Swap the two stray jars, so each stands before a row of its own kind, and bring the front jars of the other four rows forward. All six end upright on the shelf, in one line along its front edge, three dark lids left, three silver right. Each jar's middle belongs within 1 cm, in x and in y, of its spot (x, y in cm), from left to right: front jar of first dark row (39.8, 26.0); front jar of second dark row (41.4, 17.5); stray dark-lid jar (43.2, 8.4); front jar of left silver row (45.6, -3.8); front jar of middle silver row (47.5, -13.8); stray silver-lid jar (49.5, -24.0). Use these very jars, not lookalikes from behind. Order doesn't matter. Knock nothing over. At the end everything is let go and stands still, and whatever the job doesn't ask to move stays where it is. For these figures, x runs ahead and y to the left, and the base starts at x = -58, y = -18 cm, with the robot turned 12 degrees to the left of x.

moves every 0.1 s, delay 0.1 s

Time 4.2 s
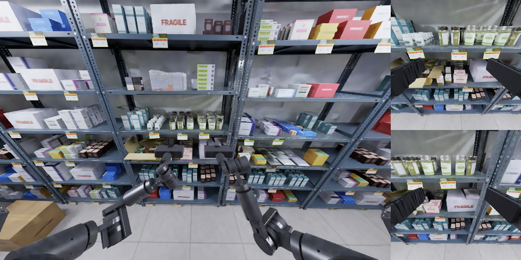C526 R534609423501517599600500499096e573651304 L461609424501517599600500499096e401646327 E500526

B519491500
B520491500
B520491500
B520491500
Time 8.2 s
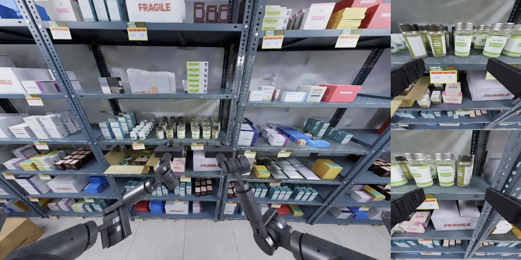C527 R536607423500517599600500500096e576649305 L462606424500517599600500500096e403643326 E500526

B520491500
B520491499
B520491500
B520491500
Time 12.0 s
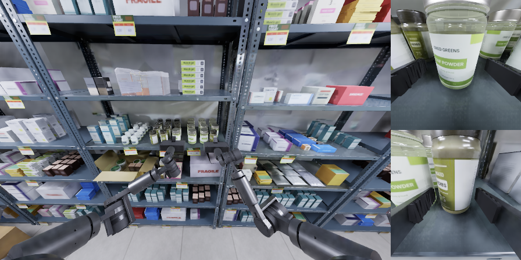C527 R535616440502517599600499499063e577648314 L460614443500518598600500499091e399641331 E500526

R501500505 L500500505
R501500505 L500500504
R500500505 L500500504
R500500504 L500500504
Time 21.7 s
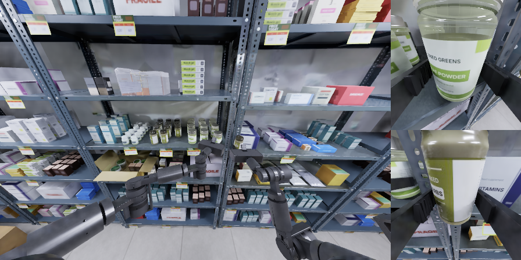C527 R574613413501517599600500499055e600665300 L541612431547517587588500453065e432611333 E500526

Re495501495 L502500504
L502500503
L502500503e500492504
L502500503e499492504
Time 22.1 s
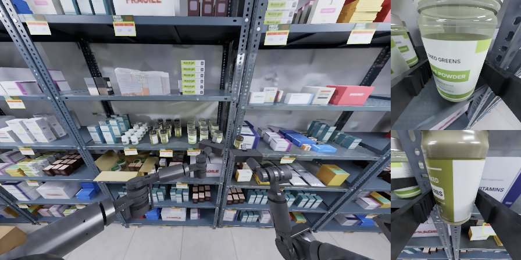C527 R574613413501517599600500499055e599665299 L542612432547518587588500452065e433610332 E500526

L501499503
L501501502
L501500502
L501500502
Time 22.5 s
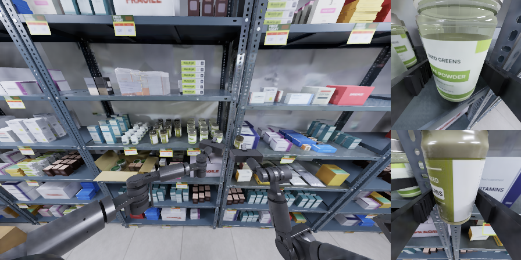C527 R574613413501517599600500499055e599665299 L543613433547517587588500453065e434607333 E500526

hold
L500501501e497495505
L500502501e496494505
Re495500496 L500501501
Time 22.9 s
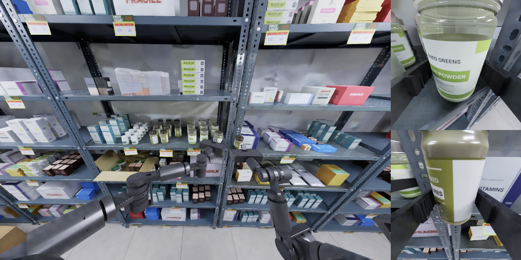C527 R574613413501517599600500499055e598665299 L543613434547518587588500452065e434606333 E500526

Re495500495 L500501500
L500502500
L500502500
L500502500
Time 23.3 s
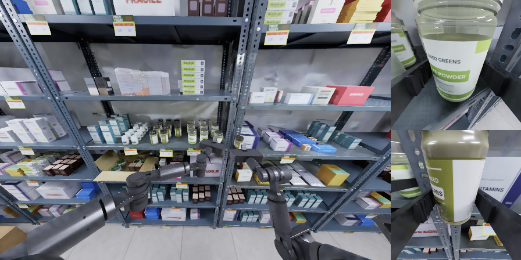C527 R574613413501517599600500499055e597665298 L543613434547517587588500453065e434606334 E500526

L500503500
L500502500e496496504
L500501500500500500515e496496505
L499500500500500500515
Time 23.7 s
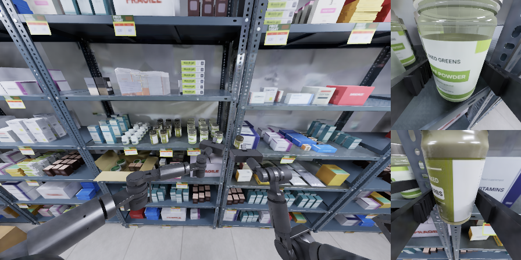C527 R574613413501517599600500499055e597665298 L543614434547517587588500453070e433605334 E500526

L500500500500500500505
hold
hold
hold
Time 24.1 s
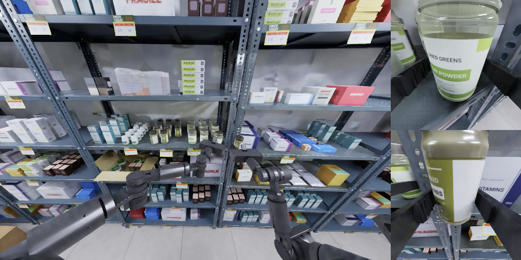C527 R574613413501517599600500499055e597665298 L543614434547517587588500453080e433605335 E500526

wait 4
R500500500500499500500 L497500495
L494499489
L494499488
L493499489
L493499489
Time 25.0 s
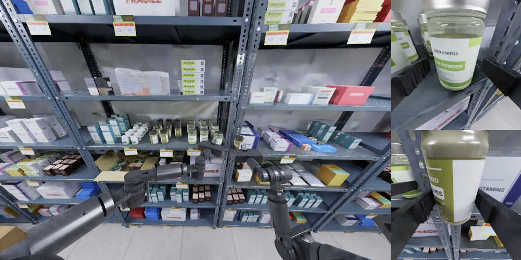C527 R574613413501517599600500499055e597665298 L541614429547517587588500452080e428607337 E500526

L494500489
L492500490
L490499491e486500508
L490499492e487500508
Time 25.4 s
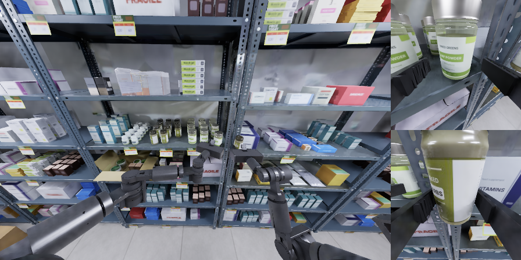C527 R574613413501517599600500499055e597665298 L538613425547517587588500452080e423609340 E500526

L490499492500499499500
L490499491
L491500492
R494500501e492499496 L489500496
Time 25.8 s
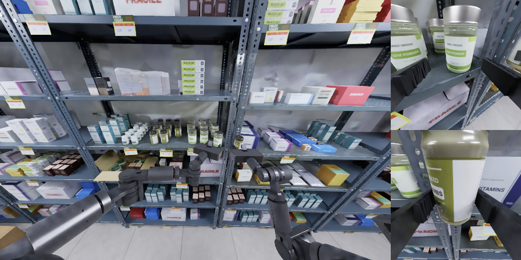C527 R574613413501517599600500499055e597665298 L533613421546517587588499453080e418610342 E500526

R488500501500498500500e489499496 L487500499500498500500
R486500499 L486500500
R487500500500499500500 L487501500500499500500
R485500500500498500500 L486501500500498501500
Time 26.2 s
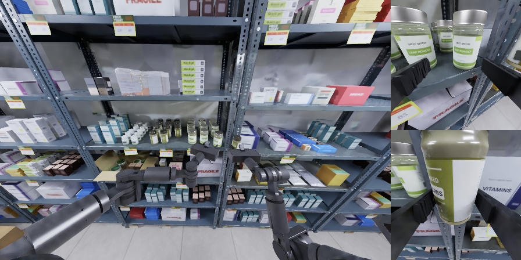C527 R570613413499517599600500501055e594665297 L528613420545517588589499455080e414611344 E500526

R486500500 L486500500
R487500500500498500500 L487500500500499500500
R486500500 L486501500500498500500
R486500500500499500500 L486501500
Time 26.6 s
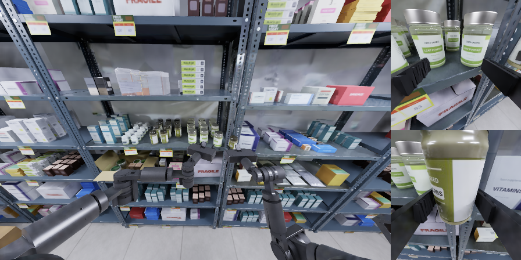C527 R564613414496517598600500504055e591664297 L522613420542517589590500457080e410613345 E500526

R485499500500498500500 L486500501500498500500
R486499500 L486500501
R486500500500498500500 L487500500
R486500500 L486500501500498500500
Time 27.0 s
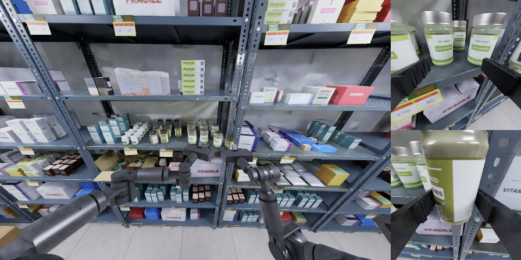C527 R557613414494517598600499506055e589663297 L516613420540517590591500459080e406614346 E500526

R486500500500498500500 L486500501
R485499500 L486501500500498500500
R486499500500499500500e490497497 L486501500
R486500499500498501500 L487500500
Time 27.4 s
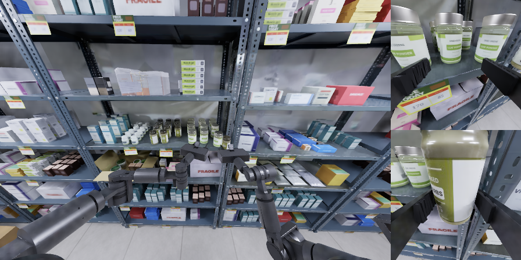C527 R551613414492517598600499509055e586662297 L510613420538517591592500462080e402616347 E500526

R486500499 L486500501500498500500
R487500500500498500500 L486500501
R485499500 L486500500500498500500
R486500500500499500500 L486501500
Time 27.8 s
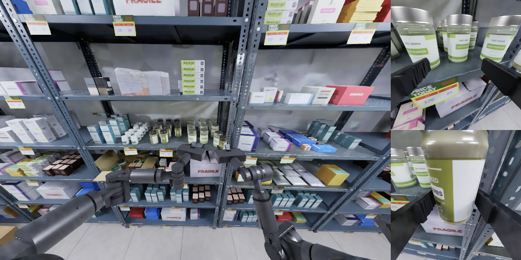C527 R545613414489517598599500511055e583662296 L504613420536517592593499464080e397617347 E500526

R485500500500498500500 L486501500
R486500500 L486500501500498500500
R487499500500498500500 L486500501
R486499500 L487500500500499500500
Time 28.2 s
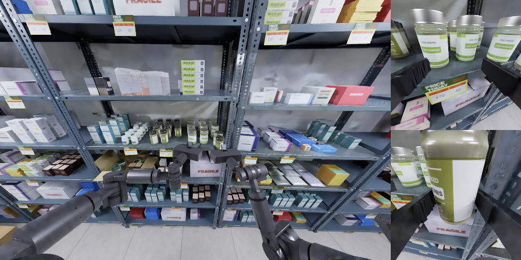C527 R539613414487517598599500514055e581660296 L498613420534517593594499466080e393618348 E500526

R486500501500498500500 L485501500500498500500
R486499501 L486501500
R487499501500499500500 L487500500500498500500
R486500501500498501500 L486500500e494506498
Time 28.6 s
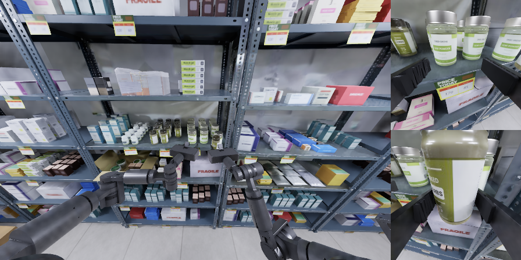C527 R533613414484517597599499516055e579659297 L492613420531517593595499468080e389620348 E500526

R486500501 L487500500500499501500
R486499501500498500500 L486501501500498501495
R486499502 L486500501500498500495
R487500502 L486500500
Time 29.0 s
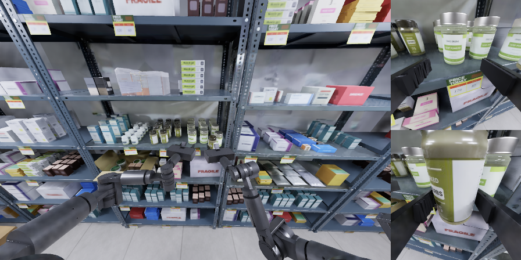C527 R527613415481517597598500519055e577658298 L486613420529517594596500471077e386621347 E500526

R486500502500498500500e501497508 L486500500500499500500
R486499502e503497510 L486501500500498500500
R487499503500499500500 L486501500
R486499502500498500500 L486500501500498500500
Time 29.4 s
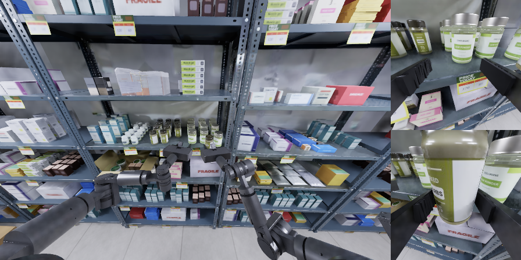C527 R521613416479517596598500521055e576656300 L480613420527517595596500473076e382622347 E500526

R487499502 L486500501
R486500503500498500500 L487500500500499500500
R486499502e501496508 L486500500500498500500
R487499502 L486500500
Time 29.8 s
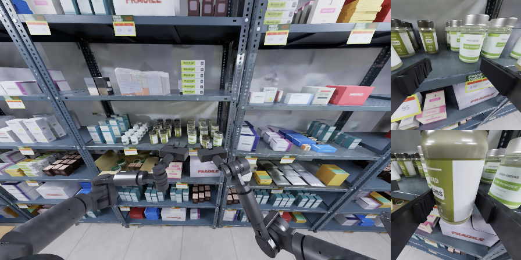C527 R515613417477517596597500524055e574655302 L474613421524517595597499475076e378623347 E500526

R487499503501498500500 L486501500500498500500
R486499502 L485501500
R487500503500499500500 L486500500500499500500
R486500502500498500500 L486500501500498501500
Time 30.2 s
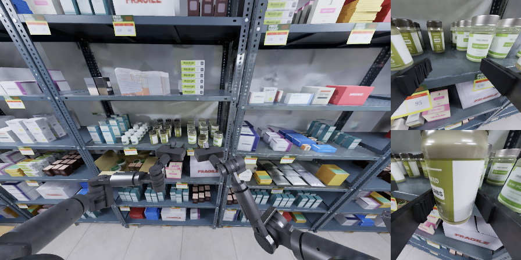C527 R510613418475517595597500526055e574653304 L468613420522517596597499478076e374624347 E500526

R486499502e501495510 L486500501e494507496
R486499503500499500500e501494511 L486500500500498500500e493508495
R487499503500498500500 L486501500
R487500502 L487500500
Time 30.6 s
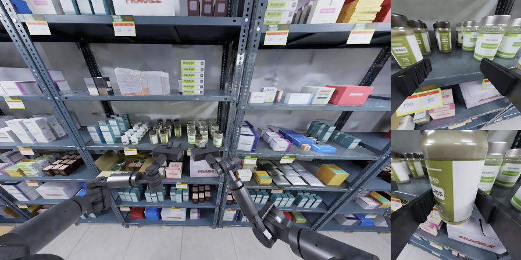C527 R504613419472517595596499528055e573651307 L462613421519517597598500480076e370626345 E500526

R487499502500499500500 L486501500500498500500
R486499502500498500500 L486501500
R487499503e501494510 L487500500500499500500
R487499503500498500500e501494511 L486500501500498500500
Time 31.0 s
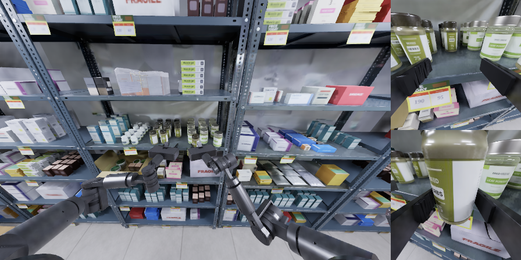C527 R498613420470517594595500530055e571648308 L456613421518517597598500482076e366627345 E500526

R487499503 L486500501e495508495
R487500502500499500500 L486500500500498500500e494509494
R486499502 L486501499
R486499503500498501500 L487500500500499500500
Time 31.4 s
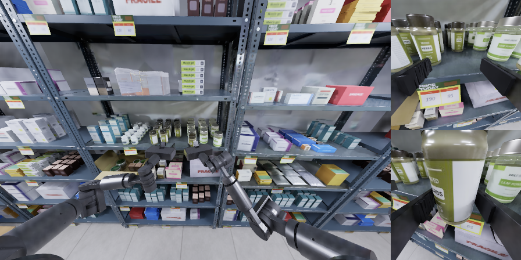C527 R492613422468517593595499532055e570646311 L450613421515517597599500485076e363629343 E500526

R486499502e501494510 L486501501500498500500
R487500502500498500500e501493511 L485501500
R488498503 L486500500500498500500
R487499503 L486500500e496508494
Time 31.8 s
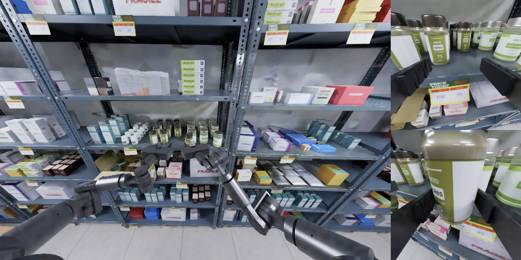C527 R486613423465517592594500535055e569643314 L443613421512517598599499487076e359630342 E500526

R486500502500498500500 L487500500500499500500e496510492
R486499502 L486501500499498500500
R487499503500499500500 L486500500
R486499502500498500500 L486500500500499500500
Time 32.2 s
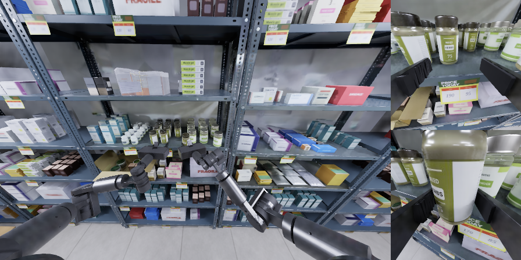C527 R480613424463517591593500537055e567640315 L437613421510517598599499490076e356632339 E500526

R487500502 L486501500500498500500
R487499502500499500500 L487501500500498500495e496508493
R486499502500498500500e497491507 L487500500500498500495e496509492
R486499503e498491507 L486501500
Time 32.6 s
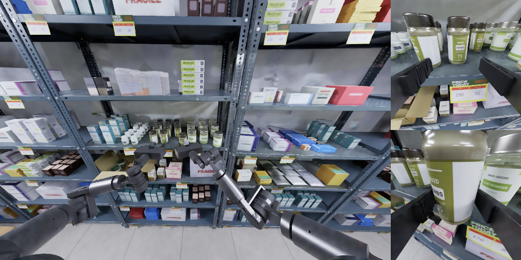C527 R474613425461517591592500539055e564636317 L431613421508517598600499492072e353634337 E500526

R487499503500499500500 L486500501500499501500
R486499502500498500500 L486500500500498501500
R487499503 L486500500e496508493
R489499504500499500500 L487501501500498500500e496509492
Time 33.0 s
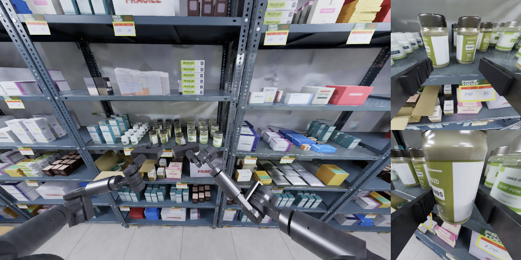C527 R468613427459517590591500541055e562632319 L425613421505517598600500495071e350635336 E500526

R490500506 L488501500
R491500506500499501500 L489500500
R491500505 L489500501500499500500
R493500505 L491501501e500507494
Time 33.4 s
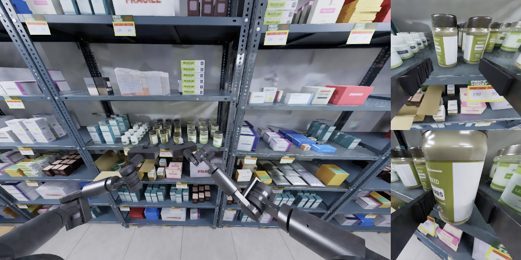C527 R464613429458517589590500543055e560629320 L420613421503517598600500496071e347637333 E500526

R494499504 L492500500500499500500e501508493
R494500503500499500500 L493501500
R494500503 L494500501
R496500503 L494500500500499500500
